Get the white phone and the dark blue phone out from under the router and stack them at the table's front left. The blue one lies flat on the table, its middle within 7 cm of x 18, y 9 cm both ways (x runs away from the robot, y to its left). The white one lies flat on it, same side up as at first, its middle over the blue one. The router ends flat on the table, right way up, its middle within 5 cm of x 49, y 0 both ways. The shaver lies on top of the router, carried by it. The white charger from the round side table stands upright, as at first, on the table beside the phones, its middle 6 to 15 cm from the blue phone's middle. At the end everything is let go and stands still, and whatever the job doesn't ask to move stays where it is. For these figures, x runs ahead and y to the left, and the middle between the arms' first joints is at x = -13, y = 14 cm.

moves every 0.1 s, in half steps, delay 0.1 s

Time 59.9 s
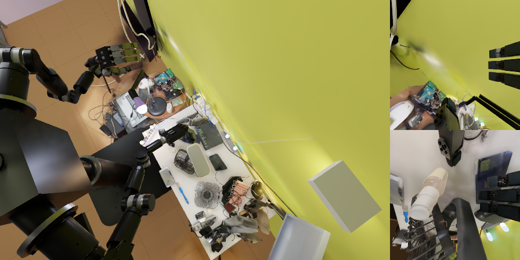C575 R468814310516577439402507483081e422732224 L400746418565563542554422532114e322745365

hold
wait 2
R487502499
R476500497
R476500497
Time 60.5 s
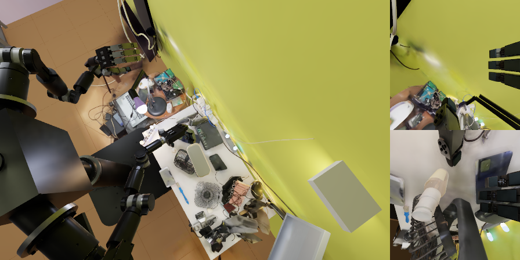C575 R466814310516577439402507483081e421732224 L400746418565563542554422532114e322745365

R478502498
R478502498
R480502497
R487502499
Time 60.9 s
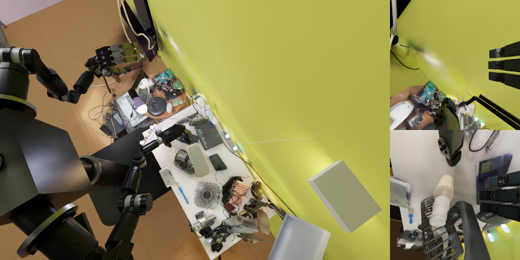C575 R462814309516577439402507483081e418732224 L400746418565563542554422532114e322745365

R489502498
R494490499
R497478501
R498476499
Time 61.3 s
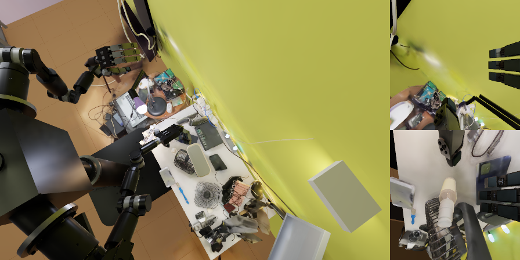C575 R460812309516577439402507483081e417733222 L400746418565563542554422532114e322745365

R498474499
R498480499
R498492499
hold
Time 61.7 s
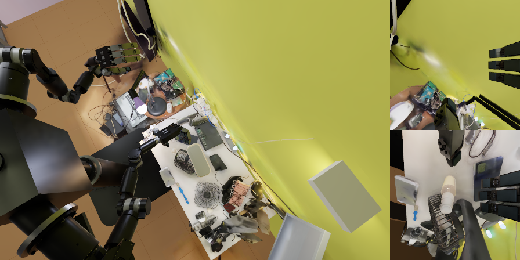C575 R460808309516578439402506483081e417734220 L400746418565563542554422532114e322745365

hold
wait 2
R512502503
R524502503500502500500
R529502502
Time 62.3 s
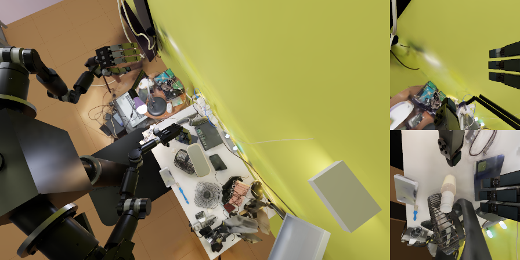C575 R462808309516577438402507483081e418734220 L400746418565563542554422532114e322745365

R528502503
R527504502
R527504502500502500500
R528502503
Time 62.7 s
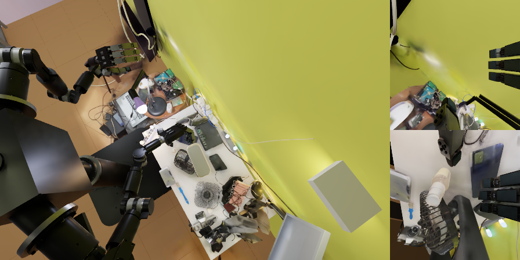C575 R467809309515577438402507484081e420734221 L400746418565563542554422532114e322745365

R528502503
R528504501
R527504498
R528504496500502500500
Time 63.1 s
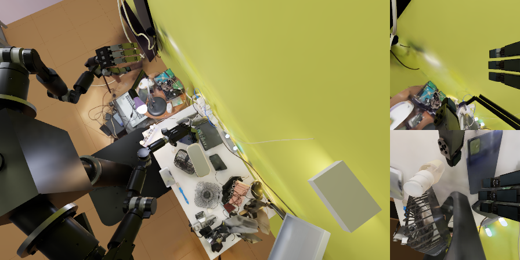C575 R474809309515577438401507484081e424734222 L400746418565563542554422532114e322745365

R528504496
R520502498
R507514500
R502522501
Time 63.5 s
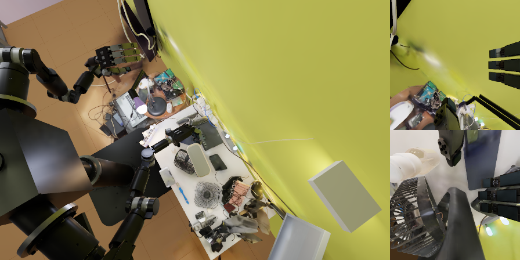C575 R479811309514577438401507486080e426734223 L400746418565563542554422532114e322745365

R500516500
R498512499
R496510502
R487506502502504501500
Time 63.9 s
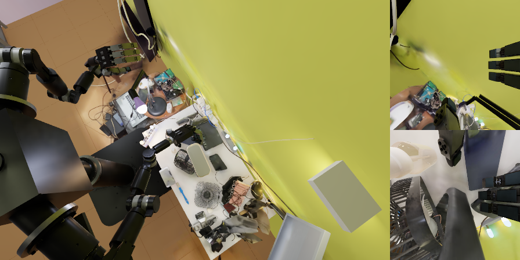C575 R479813309515577438401508486081e427733225 L400746418565563542554422532114e322745365

R481502500502506501500
R481500500502506504500
R483500501502506504500
R486500501
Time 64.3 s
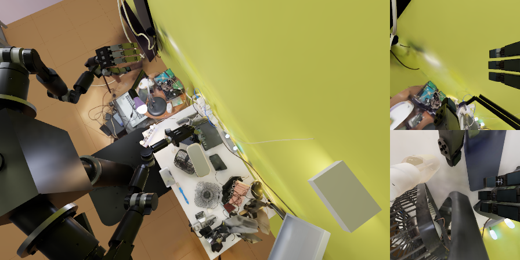C575 R476813309511578438401506490081e425732226 L400746418565563542554422532114e322745365

R490488501
R497476501
R500474500
R498476499
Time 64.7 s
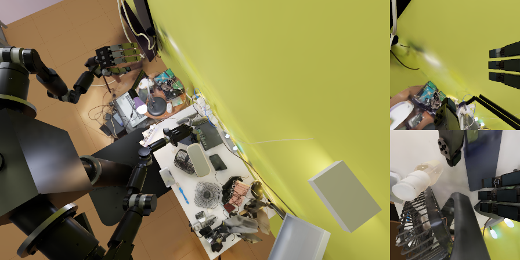C575 R474810309510578439401506490081e424732225 L400746418565563542554422532114e322745365

R498488499
hold
hold
hold
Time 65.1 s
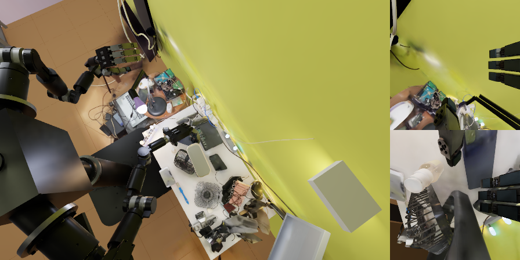C575 R474808310510579439401505490081e424734223 L400746418565563542554422532114e322745365

hold
R503504511507486500500
R502508523515472498500
R507512516517468499510
R507510516514468499510
R506512509514468499506
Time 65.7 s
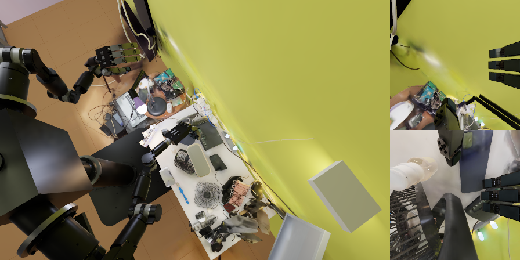C575 R475809313520585451404507473090e431739213 L400746418565563542554422532114e322745365

R506510506516466501500
R508508498513470498500
R505508491510474499500
R509512494506488499500
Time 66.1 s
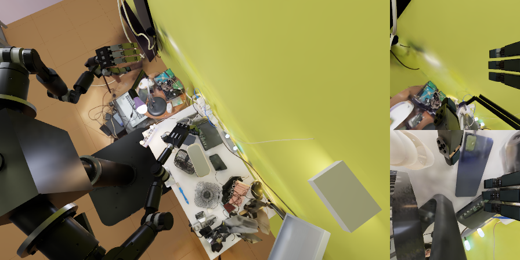C575 R474812314529590468414510451094e445742202 L400746418565563542554422532114e322745365

R508518495e496500502
R500516500e484502507
R502510501
R500506500
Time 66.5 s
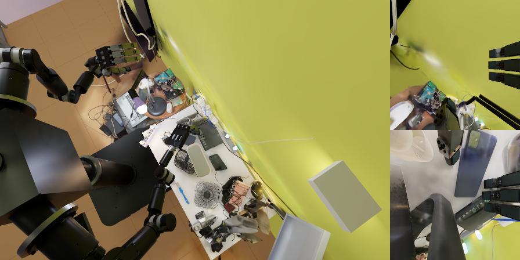C575 R475814314530590469414512450094e447741201 L400746418565563542554422532114e322745365

R500506500
R500506500
R500504500e486502501
R500504500e484502499
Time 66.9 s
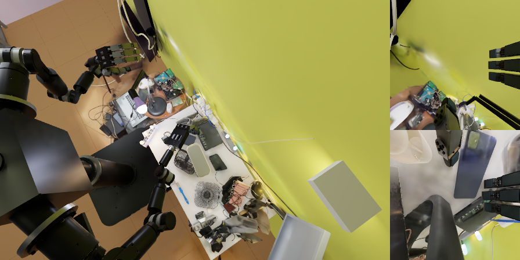C575 R475815315530591470414512450094e447741202 L400746418565563542554422532114e322745365

R499506497
R499504497
R499504497
R501504498498498499464
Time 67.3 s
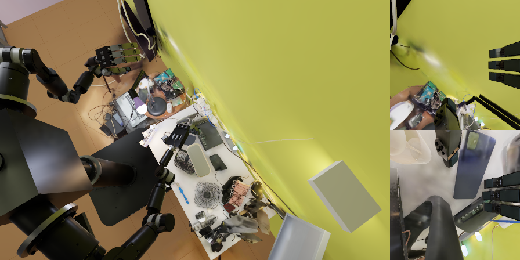C575 R475815315530591470414512450094e445742202 L400746418565563542554422532114e322745365

R501502498498498499464
hold
hold
hold
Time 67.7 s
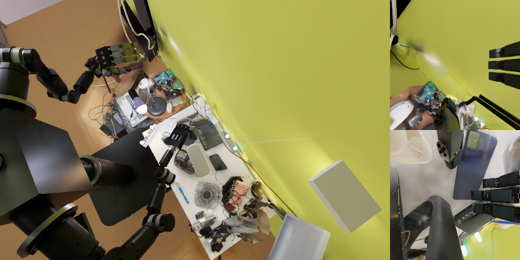C575 R475815315531590470415512449058e445742202 L400746418565563542554422532114e322745365

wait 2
R500496500
R500490500
R500486500
R500486500
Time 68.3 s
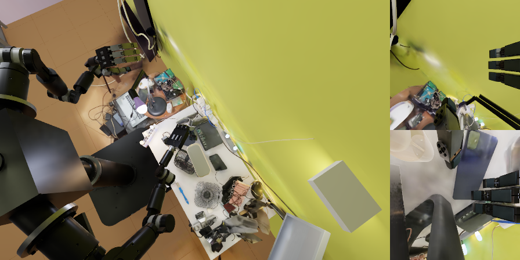C575 R475815314531590468415512449058e445742201 L400746418565563542554422532114e322745365

R497480501502500501492
R497472501502502501492
R500480500
R499494502
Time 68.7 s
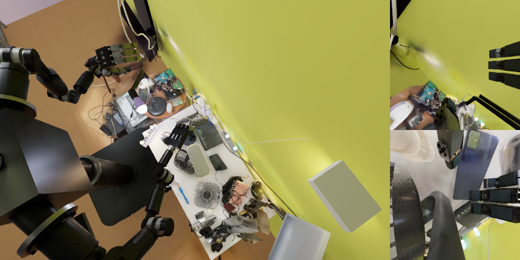C575 R475810314531590469414512450049e444742199 L400746418565563542554422532114e322745365

hold
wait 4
R488498504500496500500
R476496509499492502500
R475496510499492502500
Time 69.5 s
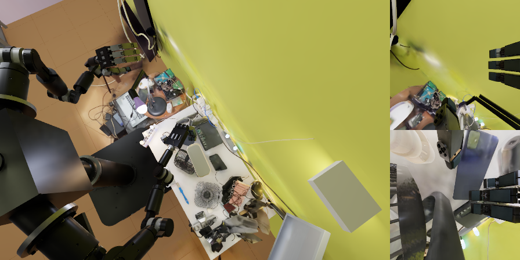C575 R473810315531590469416511447049e444743199 L400746418565563542554422532114e322745365

R475496510500492500500
R478496510500492500500
R476496504500492500500
R474496500500492500500
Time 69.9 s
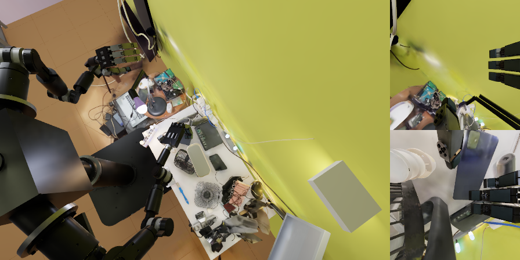C575 R468809316533590471419511443049e444743198 L400746418565563542554422532114e322745365

R471496501500490500500
R474498500500490500500
R474498500500490500500
R481498500500492500500
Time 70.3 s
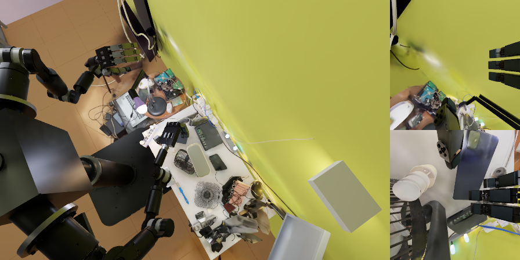C575 R462808317535590474423511437049e445743197 L400746418565563542554422532114e322745365

R483498497500494500500
R476496493500492500500
R474496493500490500500
R474498493500490500500
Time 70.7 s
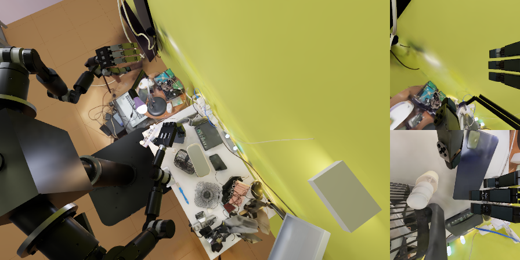C575 R458807316536590476427511433049e446743195 L400746418565563542554422532114e322745365

R474496493500490500500
R475496491500488500500
R475498491500488500500
R484500495499494497500e496502491
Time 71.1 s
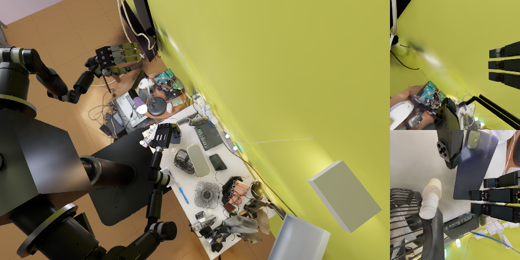C575 R450807314538590479434510426049e448743192 L400746418565563542554422532114e322745365

R485498493501494498500e492502490
R479496489500492500500
R478498486499490497500
R477498488500490500500
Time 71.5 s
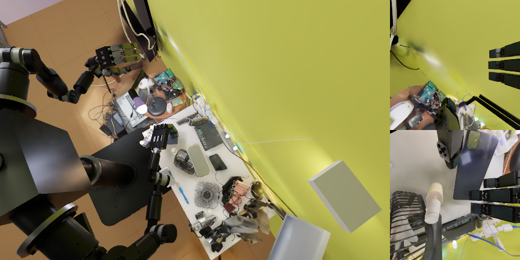C575 R446807312539590481438511422049e449743189 L400746418565563542554422532114e322745365

R477498488500492500500
R477498488500492500500
R479496489500490500500
R485500491498494499500
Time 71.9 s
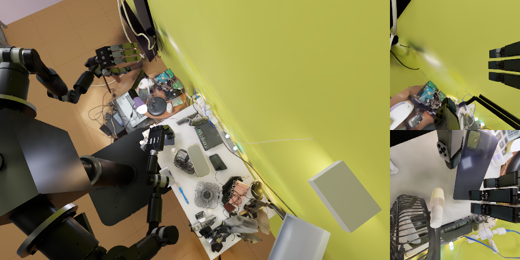C575 R442806310540590484443511419049e450743187 L400746418565563542554422532114e322745365

R486500489500496500500
R480500483500494500500
R480500483500492500500
R481500481500494500500
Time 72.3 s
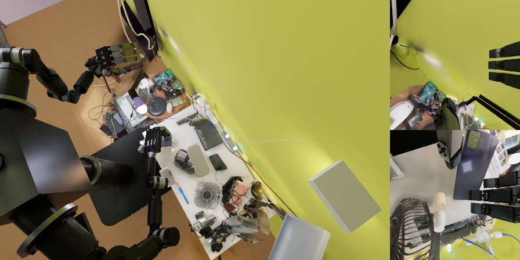C575 R438806307541590485447511416049e452743185 L400746418565563542554422532114e322745365

R484500483501494498500e496502483
R485502482
R491504476499496497500
R487504475499494502500
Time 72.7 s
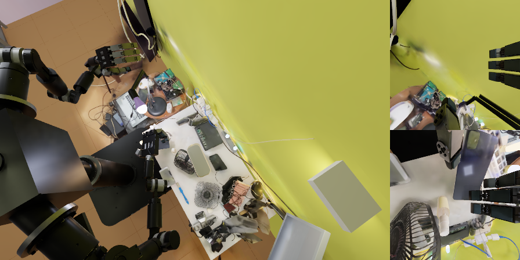C575 R434806303542590487450511414049e452743181 L400746418565563542554422532114e322745365

R492502483
R497506482
R499510476500498500500
R498510473500496500500
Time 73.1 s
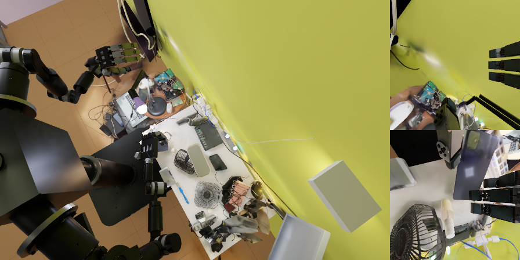C575 R433807298542590488452511413049e454742178 L400746418565563542554422532114e322745365

R501506484
R505510489
R508516484500498500500
R508514486
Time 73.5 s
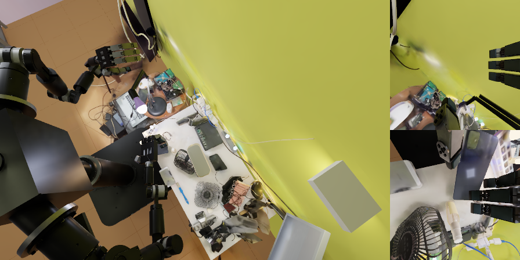C575 R432810294541590489454510412049e457741176 L400746418565563542554422532114e322745365

R509516489501498498500e501498494
R510520492e499500494
R511514497500498496500
R504516498
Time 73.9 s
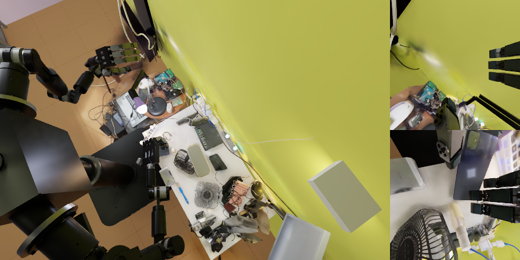C575 R435814292543590489455511412049e458741175 L400746418565563542554422532114e322745365

R500518500
R500512500
R500504500e487504494
R500504500e484504492
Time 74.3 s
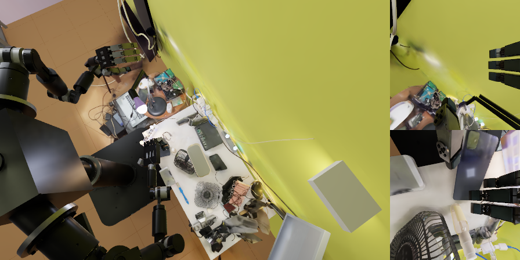C575 R435816293542590490455511412049e458741176 L400746418565563542554422532114e322745365

R503504499499498497527
R500500500500498500527
R500500500500500500506
hold
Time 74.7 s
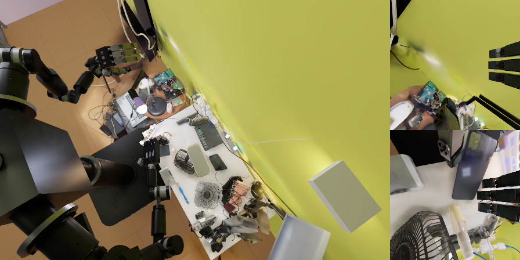C575 R434815293542590491455512411073e457741175 L400746418565563542554422532114e322745365

hold
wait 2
R501500498500500500518
R503498495500500500518
R503486495
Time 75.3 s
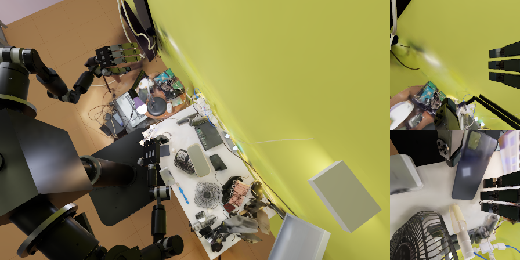C575 R435815293542590490455512411092e457741175 L400746418565563542554422532114e322745365

R501476498
R500474500e493500484
R500482500e491502488
R504486498
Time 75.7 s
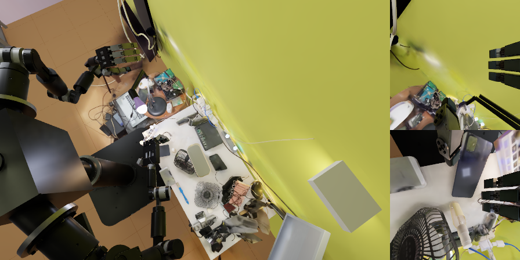C575 R435811292542590490456511411090e457741173 L400746418565563542554422532114e322745365

R501482498
R500488500
hold
hold
